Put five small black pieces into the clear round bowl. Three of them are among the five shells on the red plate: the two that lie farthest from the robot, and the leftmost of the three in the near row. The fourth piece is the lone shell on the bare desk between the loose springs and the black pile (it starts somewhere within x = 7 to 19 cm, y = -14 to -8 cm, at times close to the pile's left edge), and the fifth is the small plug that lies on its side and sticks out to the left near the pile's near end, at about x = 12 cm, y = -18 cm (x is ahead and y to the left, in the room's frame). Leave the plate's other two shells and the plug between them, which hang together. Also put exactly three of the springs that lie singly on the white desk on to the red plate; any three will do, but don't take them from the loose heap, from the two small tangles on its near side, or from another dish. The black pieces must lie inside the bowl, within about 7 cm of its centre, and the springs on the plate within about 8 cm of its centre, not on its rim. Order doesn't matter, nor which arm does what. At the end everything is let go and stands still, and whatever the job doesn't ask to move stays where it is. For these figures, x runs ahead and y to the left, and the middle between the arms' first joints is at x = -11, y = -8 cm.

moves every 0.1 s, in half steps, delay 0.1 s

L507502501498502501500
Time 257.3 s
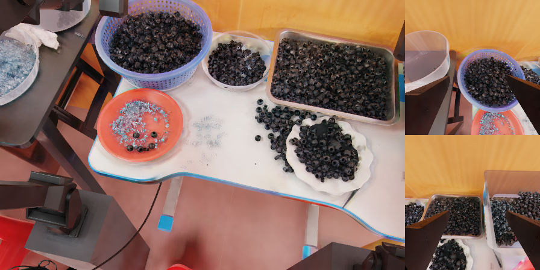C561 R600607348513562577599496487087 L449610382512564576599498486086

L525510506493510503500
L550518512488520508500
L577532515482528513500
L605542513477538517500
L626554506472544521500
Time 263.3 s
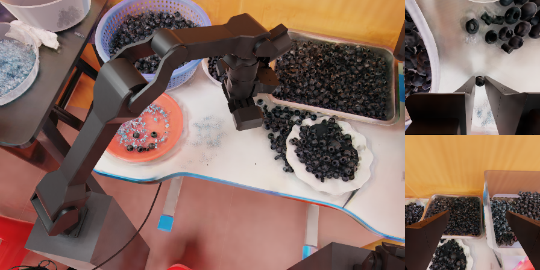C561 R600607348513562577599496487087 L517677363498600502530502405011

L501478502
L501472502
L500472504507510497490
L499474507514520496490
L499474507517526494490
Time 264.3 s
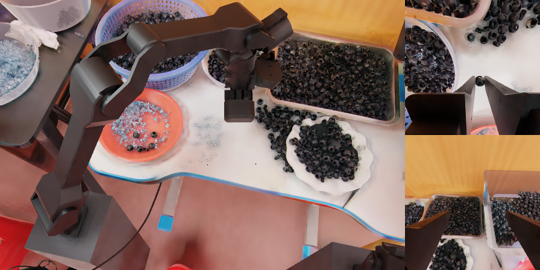C561 R600607348513562577599496487087 L516664366507598518503518402011

L500474509517526494490
L500472509517526494490
L501484506510516498490
L499496503502506499490
hold
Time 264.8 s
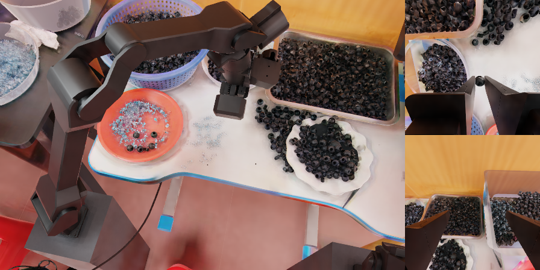C561 R600607348513562577599496487087 L517659368515595528485530406011

hold
hold
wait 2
L506502528499490489490
L510508592498472463490
L502508647496458444490
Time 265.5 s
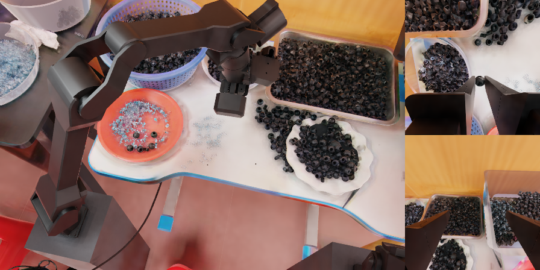C561 R600607348513562577599496487087 L517660372519594528492530405011

L494504630499466450490
L495500562500484476490
L502500510499498494490
hold
hold
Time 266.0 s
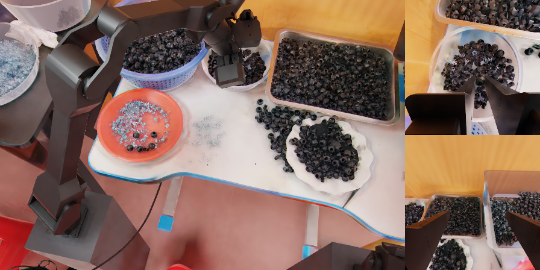C561 R600607348513562577599496487087 L517662391537587533518528406011

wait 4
L501510506501506511490
L501520513500512520490
L500524513502516523490
L501524511502516523490
L501526511502516523490
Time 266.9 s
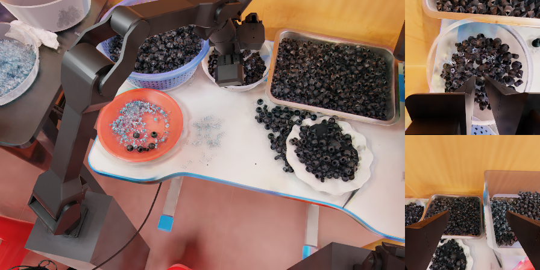C561 R600607348513562577599496487087 L517665393529591530506530405011

L500524509501516522490
L499524507499518522490
L500520504502518523490
L499516503502510514490
L501512502
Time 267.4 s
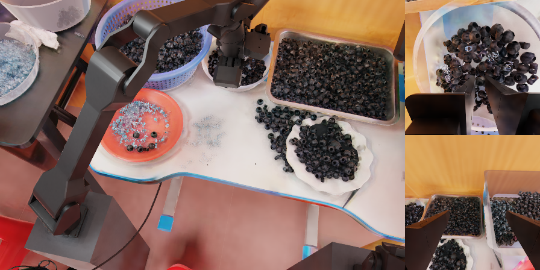C561 R600607348513562577599496487087 L517670395515595528486530405011

L499506503500498500514
L498502501498500501508
L501494497498500501508
L501484497500500500495
L502480495498492492500
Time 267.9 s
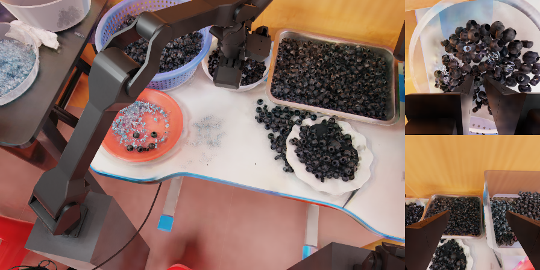C561 R600607348513562577599496487087 L517671395514595527486529405016

L504476494498486486500
L506474493498482481500
L505476491496480482500
L507478490496480482500
L506476489496482482500
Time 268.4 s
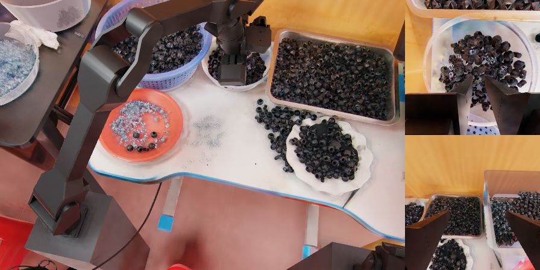C561 R600607348513562577599496487087 L518666393522593528502528404018

L506478489496482482500
L508480488497482484500
L508480488497480484500
L507478486498480481500
L509480485498482481500
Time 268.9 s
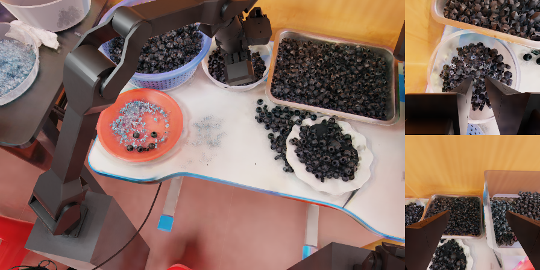C561 R600607348513562577599496487087 L520661390531590531522525406018

L509482485496482482500
L507488490498490490500
L503496497
hold
hold
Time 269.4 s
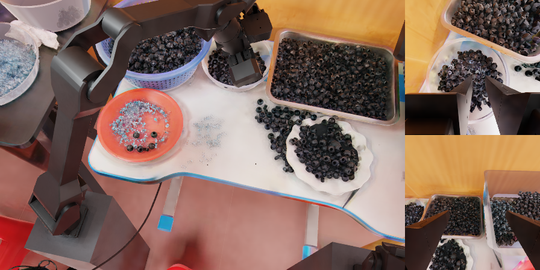C561 R600607348513562577599496487087 L522658388536587533533521408018

hold
L503502492498498501500
L515508471492494502500
L531516444486490502500
L544522418479486503500
L549530396476482505500
